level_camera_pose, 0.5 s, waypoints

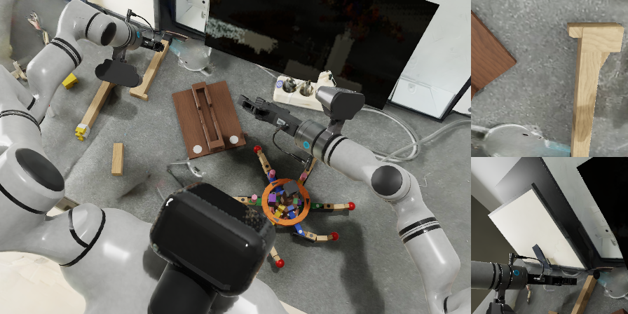R 36 772 434, -65 38 66, 69 67 29, 45. L -215 921 688, 15 85 51, -94 -4 34, 37. Camera 1013, 0 93 38, 100 0 0
R509693358435538566569567529045 L446730422515585551406496534037

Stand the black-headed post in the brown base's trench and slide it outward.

R509693358435538566569567529046 L443745414515584552406496534038
